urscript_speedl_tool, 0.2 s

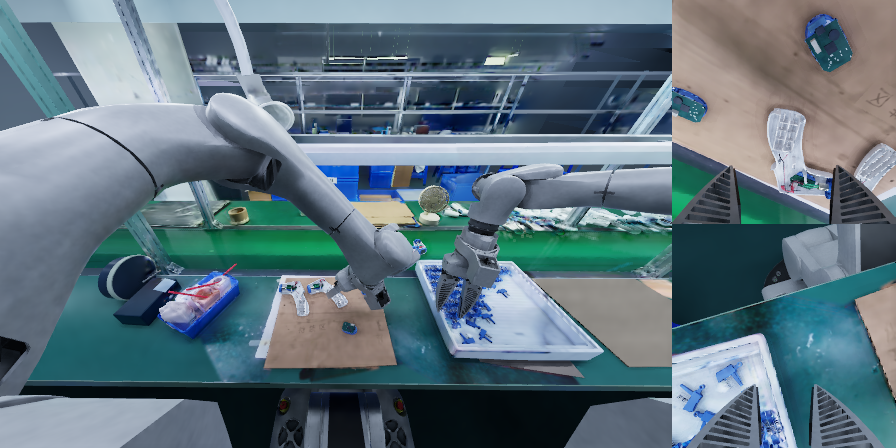R 319 493 322, -8 98 -20, -95 -2 31, 46. L 15 535 425, -29 86 42, -79 3 -61, 84. Base. Camera 617, 0 55 84, 100 0 0

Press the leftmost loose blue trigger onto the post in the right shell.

speedl(in_tool([0.019, -0.181, 0.081, 0.27, -0.51, -1.09]), a=5) # right
rq_move(153) # right
speedl(in_tool([-0.003, -0.010, -0.002, 0.00, -0.02, 0.00]), a=5) # left
rq_move(74) # left
set_base([0.000, 0.000, 0.00])
